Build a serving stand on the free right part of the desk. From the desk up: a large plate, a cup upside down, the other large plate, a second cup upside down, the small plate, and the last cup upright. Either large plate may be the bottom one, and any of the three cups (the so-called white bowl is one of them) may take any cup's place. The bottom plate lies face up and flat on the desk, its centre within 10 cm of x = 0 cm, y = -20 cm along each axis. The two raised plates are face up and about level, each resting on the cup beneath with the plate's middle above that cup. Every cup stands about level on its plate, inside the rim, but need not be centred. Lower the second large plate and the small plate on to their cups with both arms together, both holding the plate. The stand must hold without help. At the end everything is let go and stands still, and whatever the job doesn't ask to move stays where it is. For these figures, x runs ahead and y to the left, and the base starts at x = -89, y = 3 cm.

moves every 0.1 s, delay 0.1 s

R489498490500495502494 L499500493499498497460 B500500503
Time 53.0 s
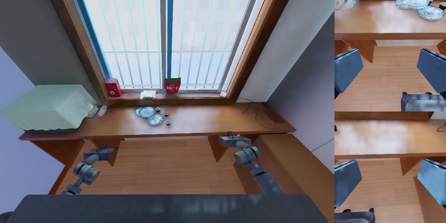C542 R603677371502566575600497500083e609640252 L399691356499567574600498502082e395644237 E500543

R479500478499490503494 L499498487498496493460
R466499465500483505500e537496473 L496499475497493487460
R456497456500478507500e549490470 L494499467495491483467
R457498451499477506500 L493500461494490482480
R455496452499476507500 L494500458494489481493
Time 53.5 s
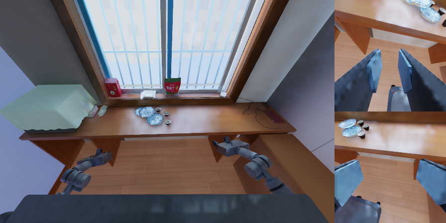C543 R582673354469562572594508534078e624636244 L397691341508572569595474517020e392642227 E500543

R454498452499476507500e555471495 L493500456494489480500
R457498452500477506500 L492500456494489480500
R457498452499477506500 L492501456493489480500
R456497453499476506500e537464529 L493500457493489480500
R457497454500476506500 L492500456494489481500
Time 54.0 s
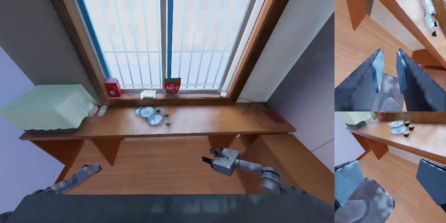C543 R553668328430553548565521573078e645622248 L393692316523575562572444541018e384635208 E500543

R457497454500477506500 L492501456494489480500
R456496454500477506500 L492501459493490481500
R456495456501477506500 L492501462493491484500
R467498467501482504500 L495501472496493488500
R477499476500487503500 L497501481497495491500
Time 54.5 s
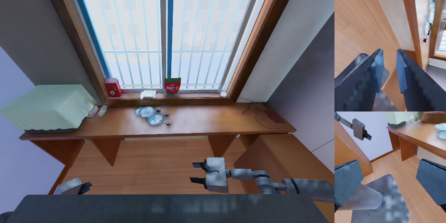C543 R529664304410542514526526593078e649609270 L390692295536571560541430558018e375624193 E500543

R489502487500493501500 L499500491498498496500
R499504498
R502504499 L501499501
R502504499 L501499502
R502504499 L502499502
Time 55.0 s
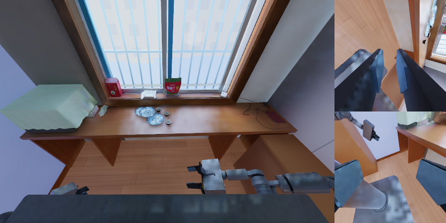C543 R526663301409540508520525595078e647607277 L389692292537571559538430561018e373621190 E500543

R502504500
R502503500
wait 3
B505499500
B510497500
B514496500
B517495500
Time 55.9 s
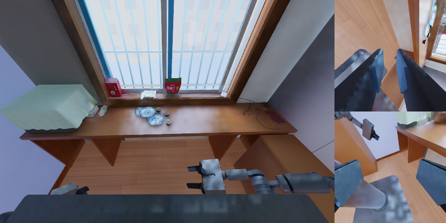C543 R526664302409540509520525595078e647607278 L389692294537571559538430561018e373621191 E500543

B518495500
B518495500
B518495500
B518495500
B518495500
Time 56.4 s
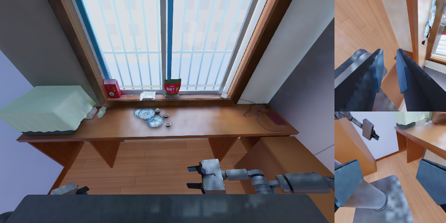C543 R530658299409540508520525595078e651601275 L393686290537571560537430561018e377615187 E500543

B518495500
B518494500
B518494500
B518494500
B518494500
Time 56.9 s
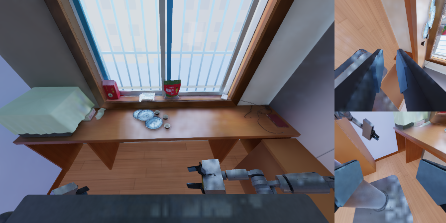C543 R528659302409540508520525595078e649602277 L391687293537571559538430561018e375616190 E500543

B518495500
B518495500
B518495500
B518495500
B518494500
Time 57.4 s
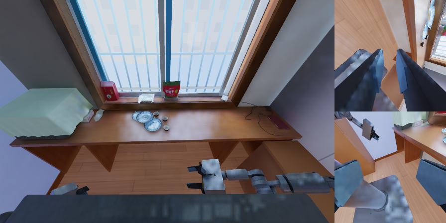C543 R527657303409541508520525595078e648600278 L391685294537571559538430561018e374614192 E500543

B518494499
B518494500
B518495500
B518495500
B518495500
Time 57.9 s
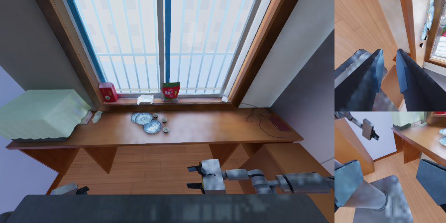C543 R527657303409541508520525595078e648600279 L390685294537571560538430561018e374614191 E500543

B518495500
B518494500
B518494500
B518494500
B518495500
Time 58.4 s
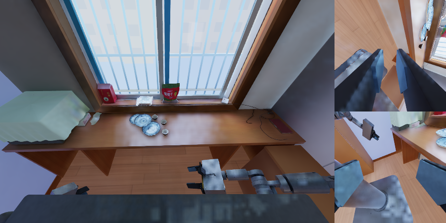C543 R529658301409541509520525595078e650601276 L393686293537571559538430560018e376615190 E500543

B518495500
B518495500
B518495500
B518494500
B518494500
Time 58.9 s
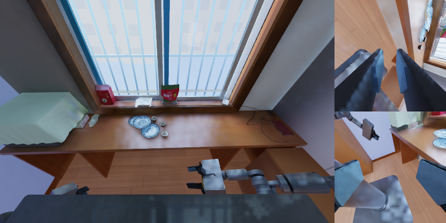C543 R527657301409541509521525595078e647600276 L390685293537571559538430560018e373614190 E500543

B518494500
B518495500
B518495500
B518495500
B518495500
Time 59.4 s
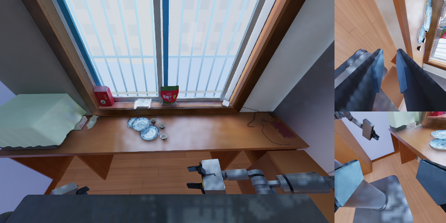C543 R526659295409541509520525595078e647603271 L389687287537571559538430560018e373617185 E500543

B518494500
B519494500
B519494500
B519495500
B518495500
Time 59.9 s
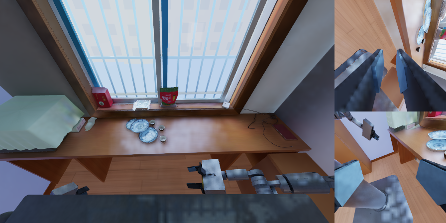C543 R528659303409541508520525595078e649602279 L391687295537571559538430561018e375617192 E500543

B518495500
B518495500
B518495500
B518494500
B518494500
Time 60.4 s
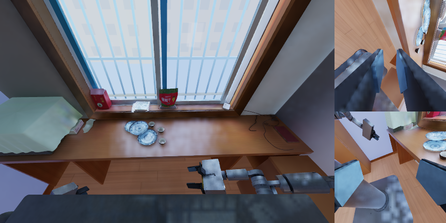C542 R523655306409541509520525595078e644599281 L386683298537571559538430560018e370613195 E500543

B518494500
B518495500
B518495500
B518495500
B518495500
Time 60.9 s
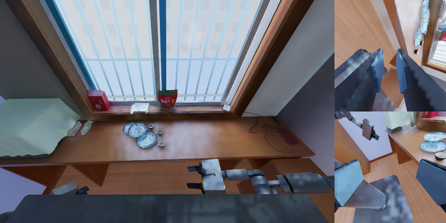C542 R527657298409541509521525594078e647600273 L390685290538571559538430560018e373614187 E500543

B518494500
B518494500
B518494500
B518495500
B518495500
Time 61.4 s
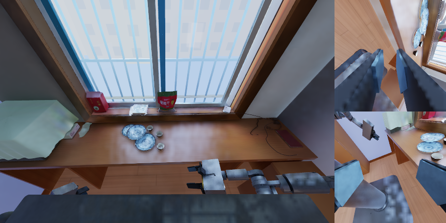C542 R524657301409541510521525594078e645600276 L387685295538571559538430560018e370614192 E500543

B518495500
B518495500
B518494500
B518494500
B518494500
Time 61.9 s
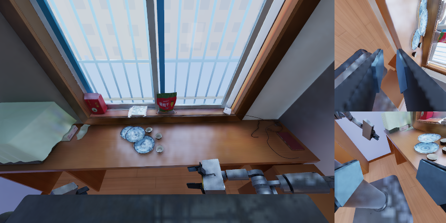C542 R529654304409541509521525594078e649597279 L392682296538571559538430560018e375611194 E500543

B518495500
B518495500
B518495500
B518495500
B518494500
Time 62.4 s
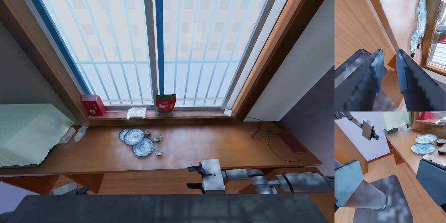C542 R528659302409541508519525595078e649602279 L391687293537571560537430561018e376616190 E500543

B518494500
B518494500
B518495500
B518495500
B518495500
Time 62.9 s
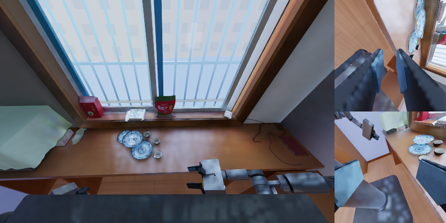C543 R531660304409541509521525595078e652603279 L394688296537571559538430560018e378617194 E500543

B518495500
B518494500
B518494500
B518494500
B518495500
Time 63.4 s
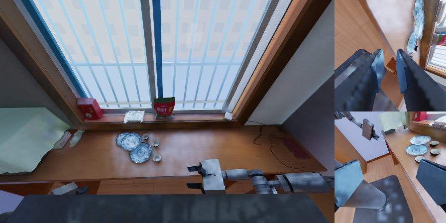C543 R526657299409541509520525595078e646601274 L389685291537571559538430560018e372615188 E500543

B518495500
B518495500
B518495500
B518494500
B518494500
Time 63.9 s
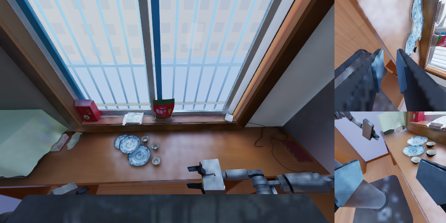C542 R530657301409541508520525595078e650600278 L393684292537571560537430561018e377614190 E500543

B518494500
B518495500
B518495500
B518495500
B518495500
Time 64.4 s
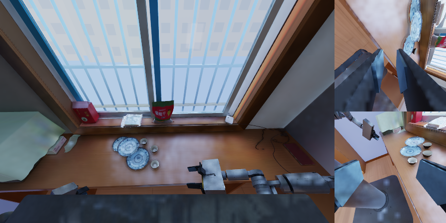C542 R526656302409541508520525595078e647599278 L389684293537571560537430561018e373613190 E500543

B518494500
B518494500
B519494500
B519495500
B519495500
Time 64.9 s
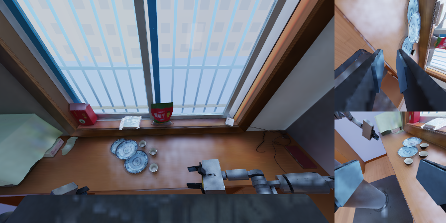C542 R528659302409541509521525594078e648602277 L391686295537571559538430560018e374616192 E500543

B518495500
B518495500
B518494500
B518494500
B518494500
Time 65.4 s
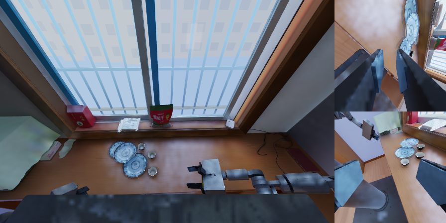C543 R528660303409541508520525595078e648603279 L391688294537571560537430561018e375617191 E500543

B518495500
B518495500
B518495500
B518495500
B518494500
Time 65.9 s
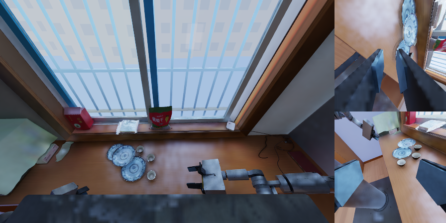C543 R527661299409541508520525595078e648604274 L390689290537571559538430561018e374618188 E500543

B518494500
B518494500
B518495500
B518495500
B518495500
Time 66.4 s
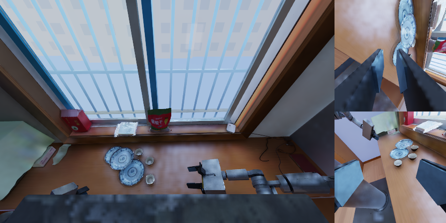C543 R528659300409541509521525594078e648602274 L391687293538571559538430560018e373616190 E500543

B518495500
B518494500
B518494500
B518494500
B518495500
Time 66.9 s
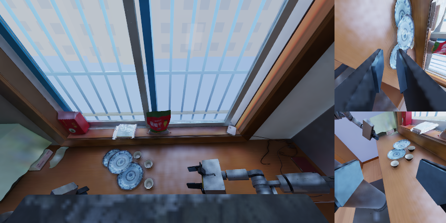C542 R528659303409541508520525595078e649602279 L392687294537571560537430561018e376616191 E500543

B518495500
B518495500
B518495500
B518494500
B518494500
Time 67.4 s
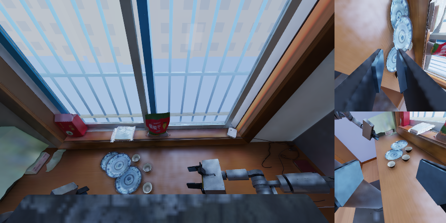C542 R524659302409541508520525595078e645602277 L387687293537571559538430561018e371616190 E500543

B518494500
B518495500
B518495500
B518495500
B518495500
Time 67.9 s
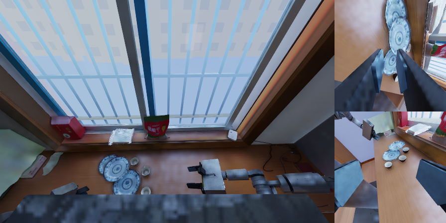C542 R527658301409541509520525595078e647601276 L390686293537571559538430560018e373615190 E500543

B518494500
B513496500
B509497500
hold
hold
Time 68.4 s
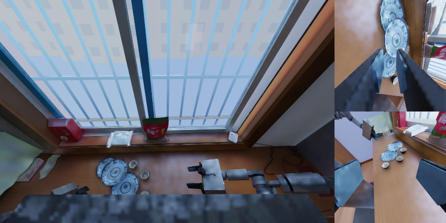C543 R528659301409541508520525595078e649603276 L391687292537571559538430560018e374617191 E500543

hold
hold
L502511508500502499500
L504522516500505498500
L506534526499508497500
L508544534499510497500
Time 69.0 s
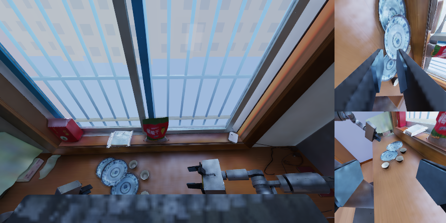C543 R528659300409541508520525595078e649603276 L394697298544570556539429559018e371620199 E500543

L507536531500508498500
L507527524500505498500
L508519516
L508513512
L507508508
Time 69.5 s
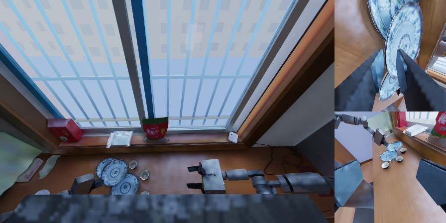C543 R528659300409541508520525595078e649603276 L398711310550569552542428555018e367627218 E500543

L504506505
L502503503
hold
hold
hold
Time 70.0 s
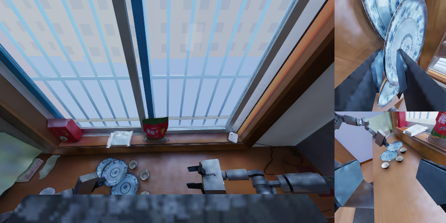C543 R528659300409541508520525595078e649603276 L399712311550569552542428555018e368628221 E500543

L500500499500500500483
L500500500500500500483
hold
hold
hold
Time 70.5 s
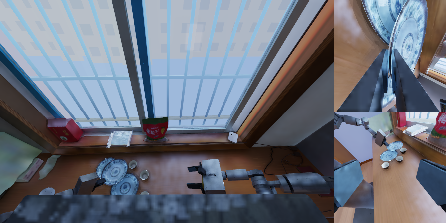C543 R528659300409541508520525595078e649603276 L399712311550569552542428555004e368628221 E500543

L501489499500502500498
L501477499500505500498
L523473499501511500498
L546472498501515500498
L560482496501516500498
L565493496502516499498
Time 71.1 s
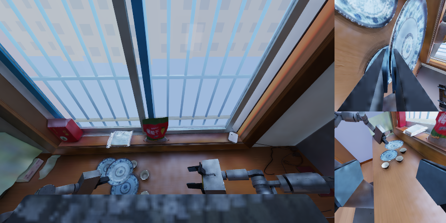C543 R528659300409541508520525595078e649603276 L415701310560569540554428544004e368628223 E500543

L568496497502516498498
L568497498502516499498
L568498498501516499498
L568498497501516499498
L568499497502515499498
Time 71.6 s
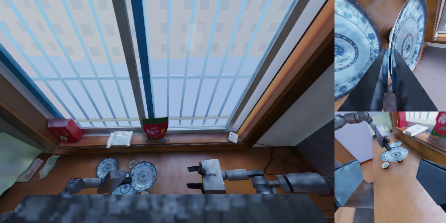C543 R528659300409541508520525595078e649603276 L453700307571567521563426523004e381636235 E500543

L568500498502515499498
L567501498501515499498
L567502498501515499498
L566503498502515500498
L565503498502514500498
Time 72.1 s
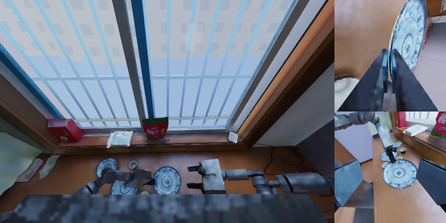C543 R528659300409541509520525595078e649603276 L489702305575566501566425504004e401639251 E500543

L549502498501510499498
L533500500501507499498
L515500501500503500498
L504499500e499499506
Le496499503
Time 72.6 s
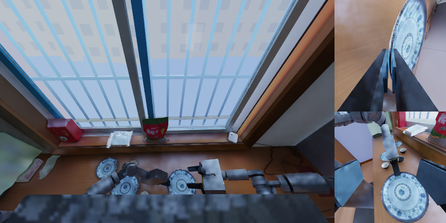C543 R528659300409541509520525595078e649603276 L505703305575566493566425495004e414636261 E500543

hold
hold
hold
L499505500
L499510500
L499517500
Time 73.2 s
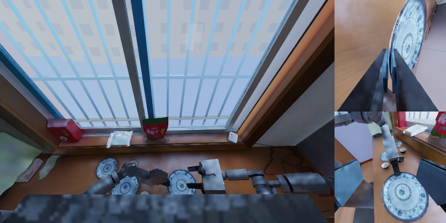C543 R528659300409541509520525595078e649603276 L504705305575566493566425495004e413636263 E500543

L499523501
L499522501500500501498e504495513
L499519500e503495513
L499514500
L500511500
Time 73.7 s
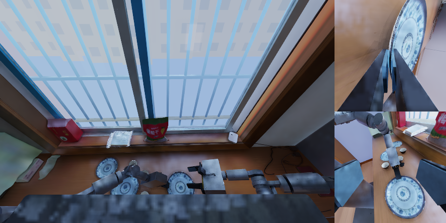C543 R528659300409541509520525595078e649603276 L503716304574567493567426495004e416634267 E500543

L500508501
L500506501
L500503500500500500515
L500500500500500500515e497499504
L500500500500500500506e496499504
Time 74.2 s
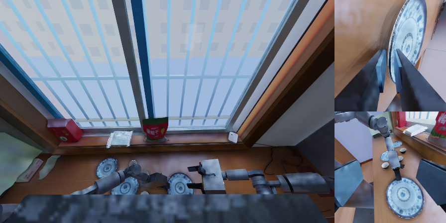C543 R528659300409541509520525595078e649603276 L504718305575566493566425495018e418633269 E500543

hold
hold
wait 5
R498499501499500502500 L493493501
R496499502 L485487502
R494500503500500504500 L473476508503500506500
